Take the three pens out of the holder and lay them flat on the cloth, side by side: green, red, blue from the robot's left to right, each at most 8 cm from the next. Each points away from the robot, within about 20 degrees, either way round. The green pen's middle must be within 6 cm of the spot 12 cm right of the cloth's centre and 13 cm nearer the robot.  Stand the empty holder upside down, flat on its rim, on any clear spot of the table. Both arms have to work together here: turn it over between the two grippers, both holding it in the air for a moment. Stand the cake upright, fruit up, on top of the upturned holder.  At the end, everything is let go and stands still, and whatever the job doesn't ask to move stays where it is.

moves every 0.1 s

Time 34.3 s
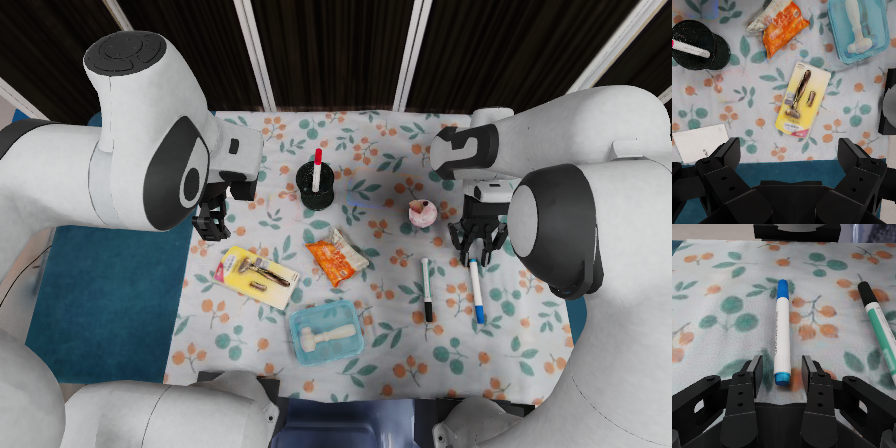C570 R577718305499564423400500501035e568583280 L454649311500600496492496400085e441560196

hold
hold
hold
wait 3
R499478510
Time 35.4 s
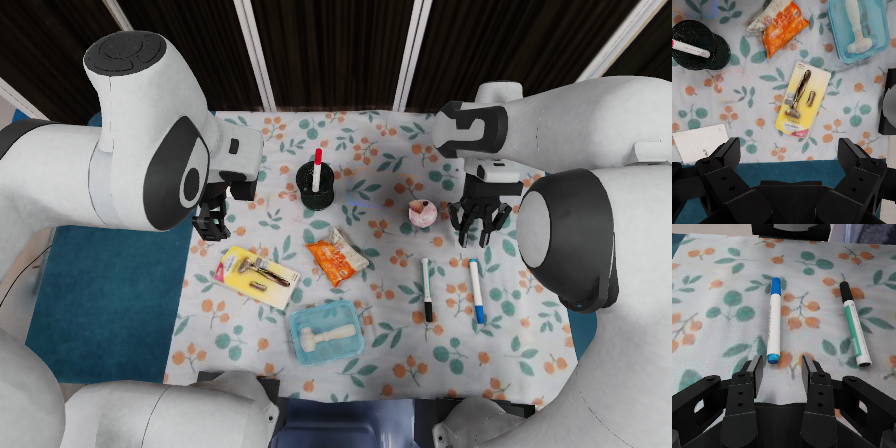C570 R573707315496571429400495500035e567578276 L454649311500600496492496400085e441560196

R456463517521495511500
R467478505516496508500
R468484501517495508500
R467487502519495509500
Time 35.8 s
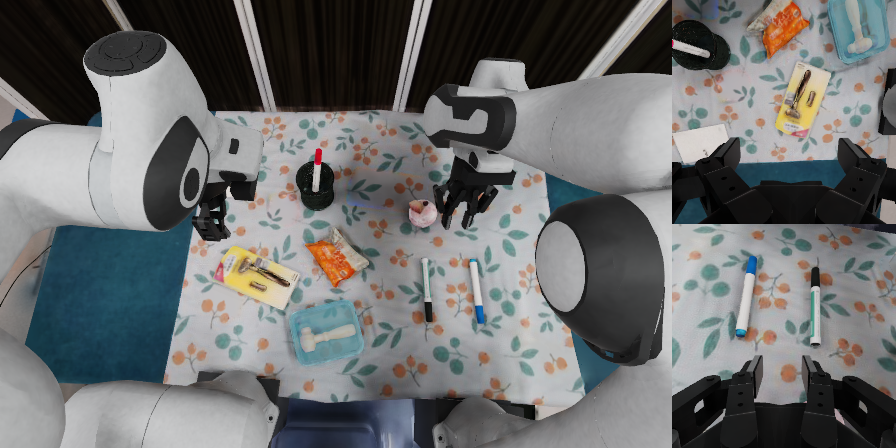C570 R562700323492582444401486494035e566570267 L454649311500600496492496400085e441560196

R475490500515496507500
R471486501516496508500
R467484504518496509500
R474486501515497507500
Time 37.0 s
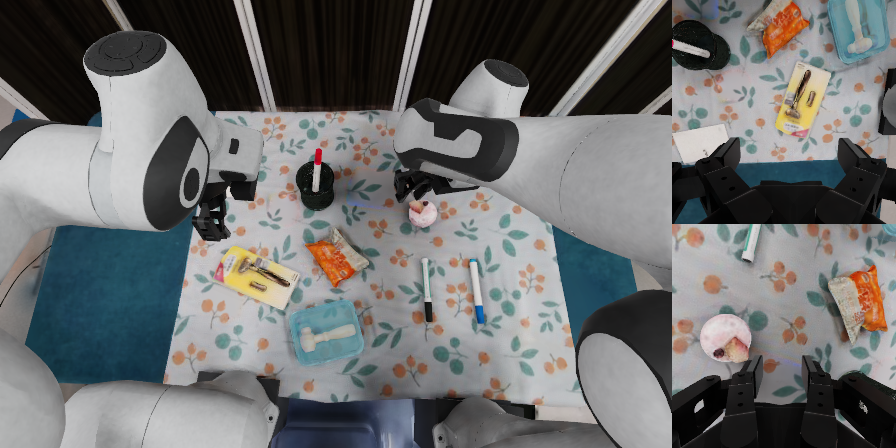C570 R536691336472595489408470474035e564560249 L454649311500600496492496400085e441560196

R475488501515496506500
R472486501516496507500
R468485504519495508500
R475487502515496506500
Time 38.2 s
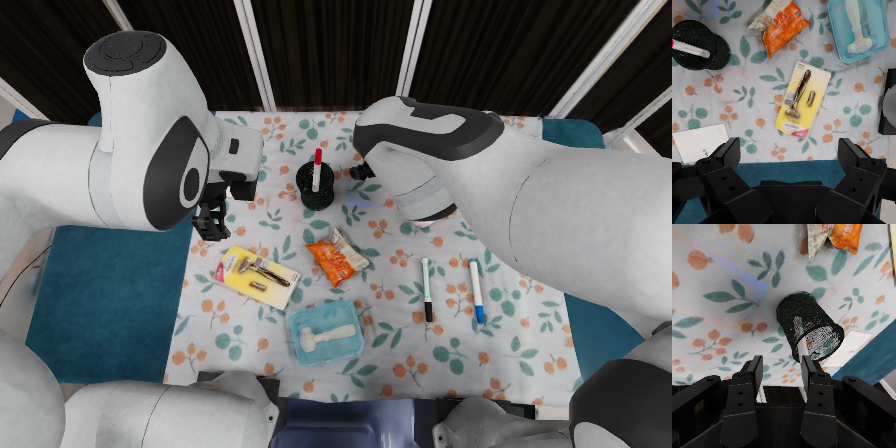C570 R512681347451582530418469451035e559558245 L454649311500600496492496400085e441560196

R467491514515496506500
R469500515511496503500
R473507515507497501500
R476511514504498500500
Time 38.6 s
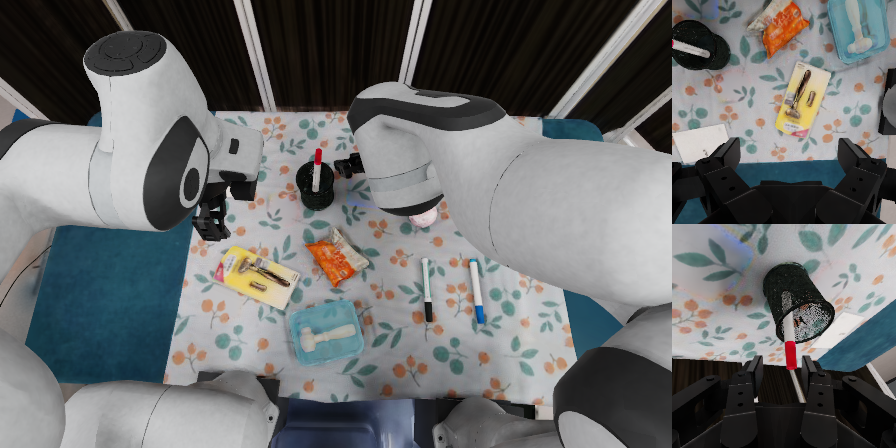C570 R503680351445574539422471445035e557560248 L454649311500600496492496400085e441560196

R478512513
R481510511
R483508509
R485506507
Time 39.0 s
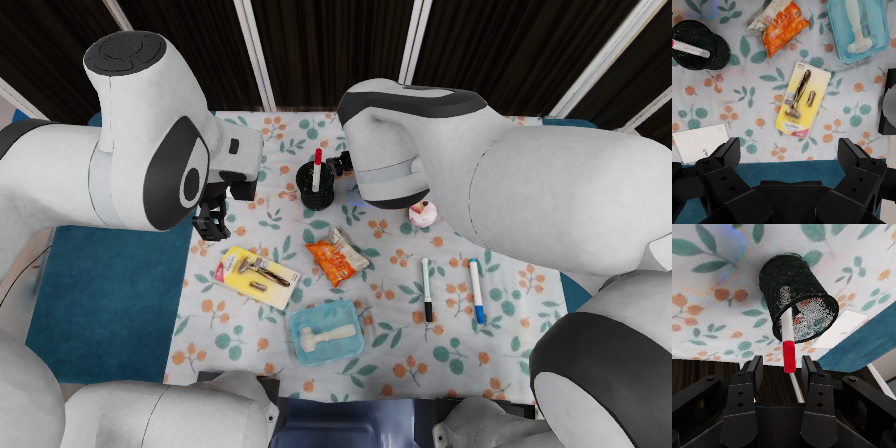C570 R499683354445574539422471444035e556562253 L454649311500600496492496400085e441560196

R486504506
R486504505502499500500
R486503505
R488503504
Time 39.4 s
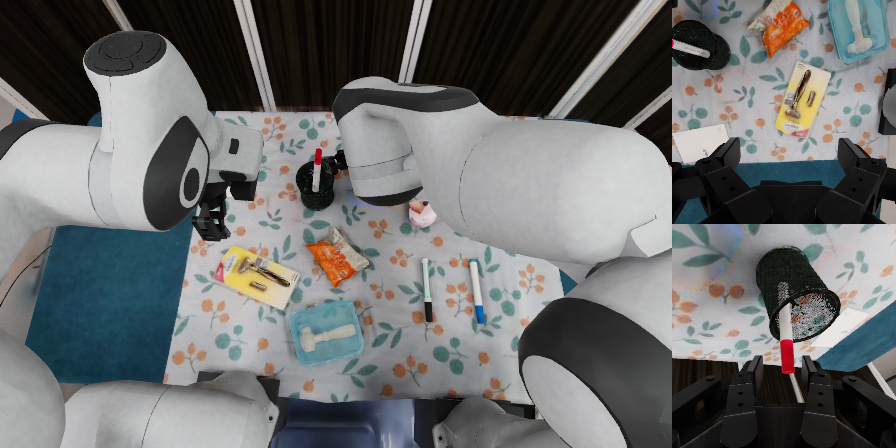C570 R496684356444573539422471444035e555564256 L454649311500600496492496400085e441560196

R491501503
R493500501
R494499500
R494499499
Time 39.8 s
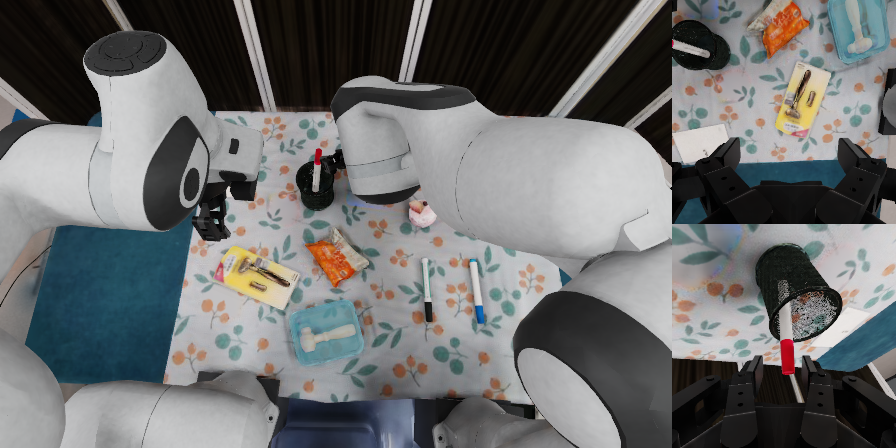C570 R496685356444573539422471444035e555564257 L454649311500600496492496400085e441560196

R494499499
R495499499
R496499500
hold
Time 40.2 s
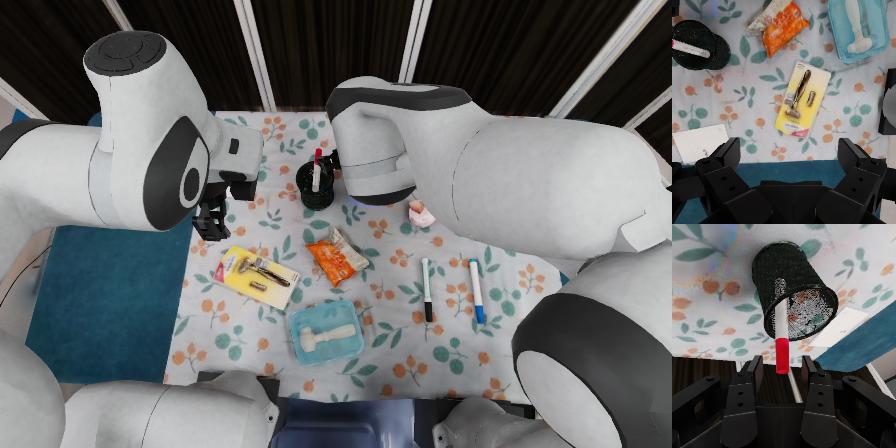C570 R494684356445573540423472443035e554565257 L454649311500600496492496400085e441560196

hold
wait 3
R494507505502500499500
R488514509503500499500
R482522513
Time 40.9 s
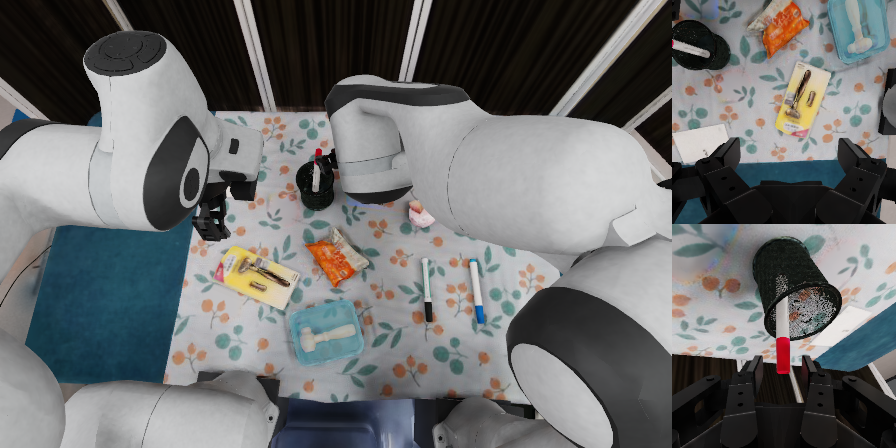C570 R493686357445573541422474443035e553566259 L454649311500600496492496400085e441560196

R478528515
R483522513
R490514510
R496505507
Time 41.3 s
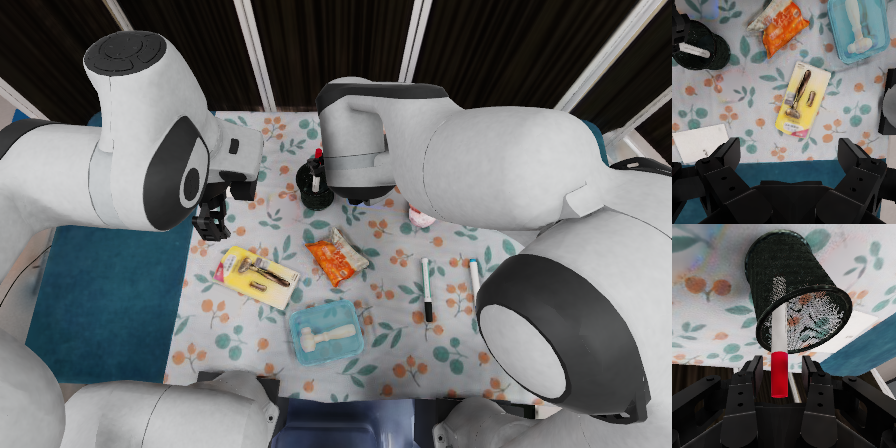C570 R488692360445573541423474442035e551571265 L454649311500600496492496400085e441560196

R499499505
R500496504
R500497502
R500498501501500500465
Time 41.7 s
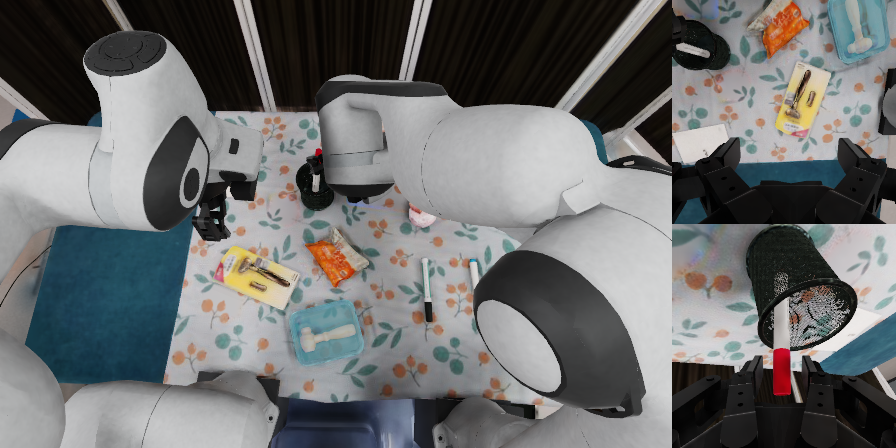C570 R488692361445573541422474443035e551571265 L454649311500600496492496400085e441560196

R500499500501500500465
R501499500500500500469
R501499500500500500478
R501499500500500500485
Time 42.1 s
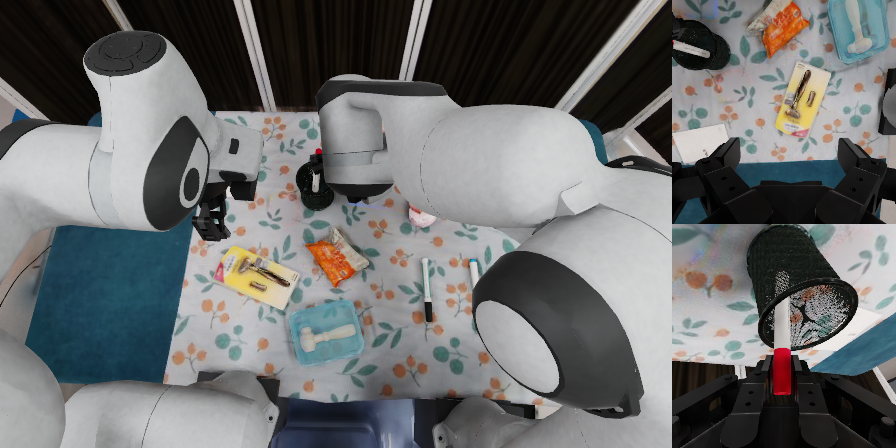C570 R488692361445573542422475442015e551571265 L454649311500600496492496400085e441560196

R500499499500500500485
R500499499500500500485
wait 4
R502480503
R504460507
R505439509
R507426507
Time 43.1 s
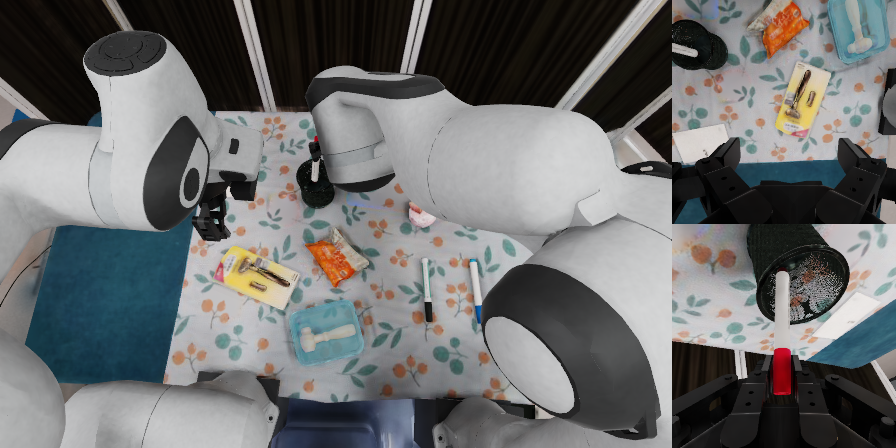C570 R488682365446572543422476442015e552568261 L454649311500600496492496400085e441560196

R508421502
R508421497
R507448491497500501490
R507475487496500501490
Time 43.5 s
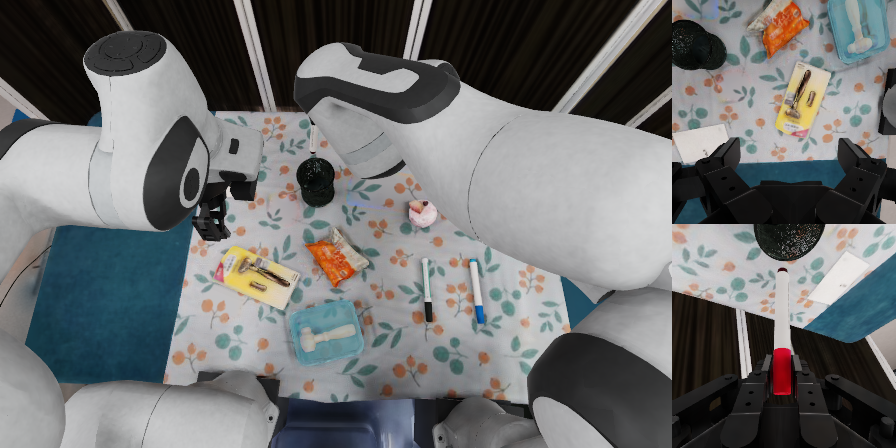C570 R489658369446570546422477442015e555561250 L454649311500600496492496400085e441560196

R505498485495499500490
R503510487495499499490
R502511490495499499490
R501508492496499499490
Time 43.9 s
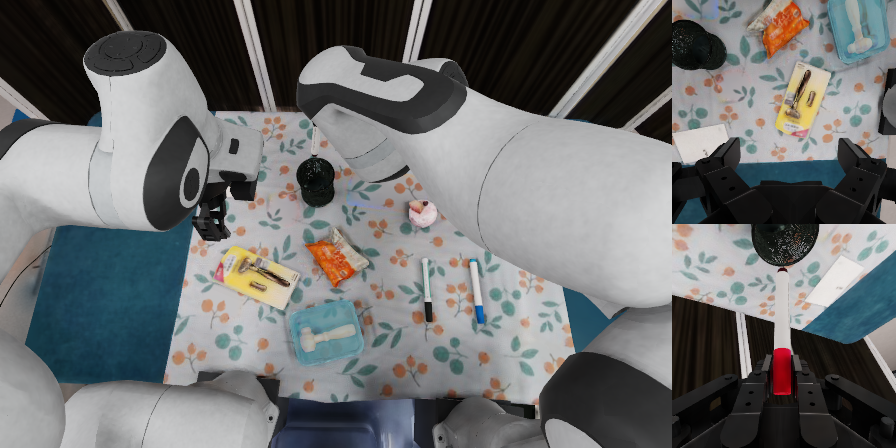C570 R490658367446571544422476443015e555560248 L454649311500600496492496400085e441560196

R500504495497499500490
R500501497
hold
hold
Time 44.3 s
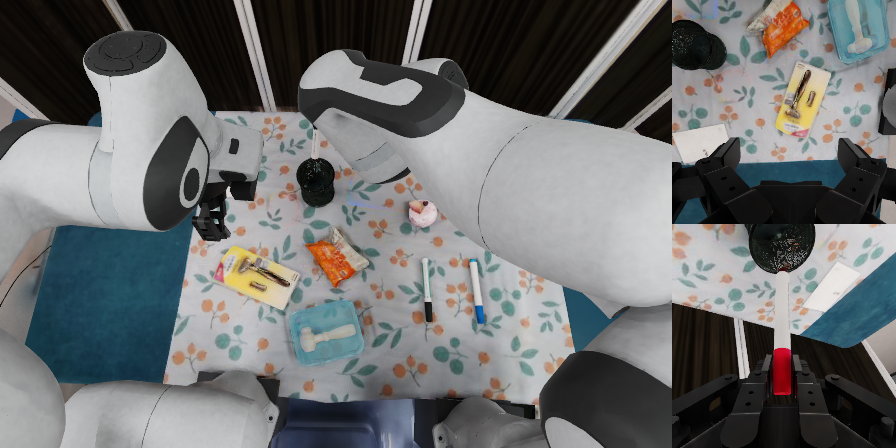C570 R490659366446573542422474443015e556560248 L454649311500600496492496400085e441560196

hold
hold
hold
hold
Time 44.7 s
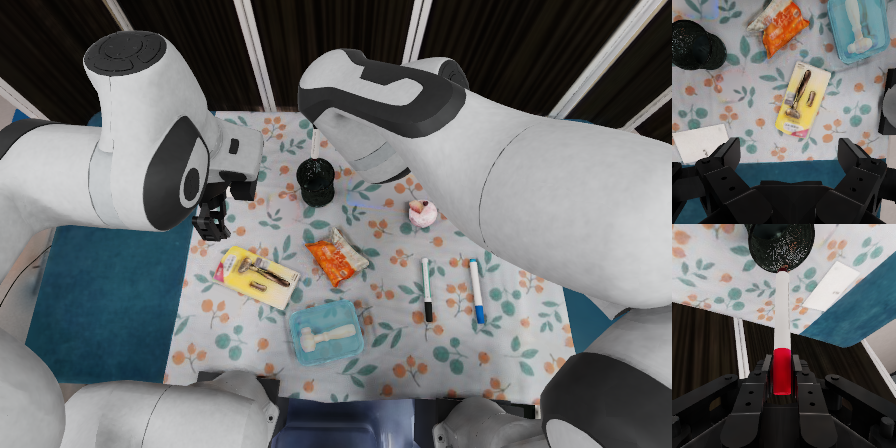C570 R490659366445573542422474443015e556560248 L454649311500600496492496400085e441560196

hold
hold
hold
R512502491494501497490 L506507510500500500460
R524503481489503494490 L512515520500499500460
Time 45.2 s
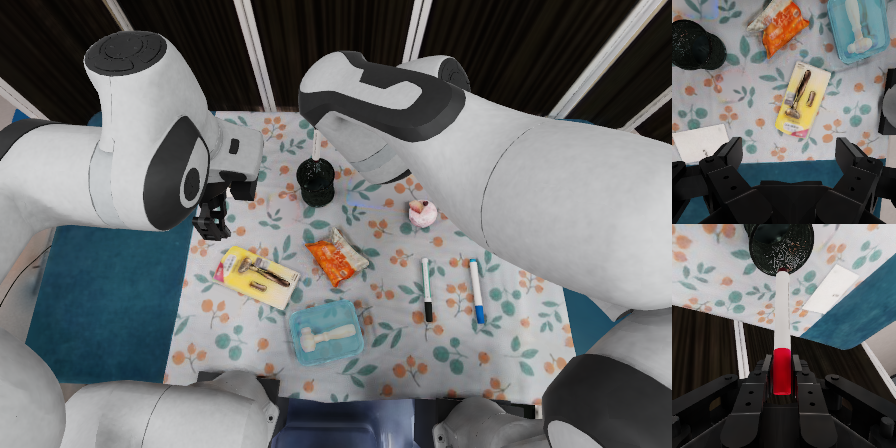C570 R491660365447575540422474444015e556559247 L454650311500600497492497400077e442560197

R527503478488504493490 L514518524501499500460
R532501473486505492490 L519522530500498500464
R533501469485506492490 L522524534500498500473
R528500472486505493490 L521520533500498499482
